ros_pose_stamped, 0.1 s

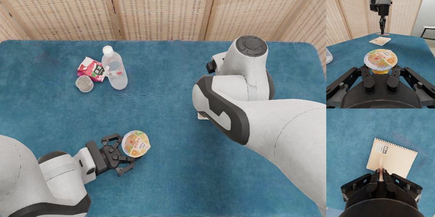R 607 -165 95, 2 -1 -100, 40 -92 2, 9. L 420 113 59, 55 -75 -36, -80 -60 2, 61. Camera 256 -5 858, 37 4 -93, 12 -99 0
right_pose: {position: {x: 0.6070, y: -0.1652, z: 0.0946}, orientation: {x: 0.979, y: 0.204, z: 0.008, w: 0.007}}
right_gripper: {position: 0.0095}
left_pose: {position: {x: 0.4195, y: 0.1125, z: 0.0592}, orientation: {x: 0.741, y: -0.364, z: 0.501, w: 0.258}}
left_gripper: {position: 0.0615}

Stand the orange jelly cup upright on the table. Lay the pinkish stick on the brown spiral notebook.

right_pose: {position: {x: 0.6237, y: -0.1930, z: 0.0891}, orientation: {x: 0.988, y: 0.152, z: 0.001, w: 0.000}}
right_gripper: {position: 0.0002}
left_pose: {position: {x: 0.4234, y: 0.1114, z: 0.0715}, orientation: {x: 0.739, y: -0.356, z: 0.515, w: 0.250}}
left_gripper: {position: 0.0214}
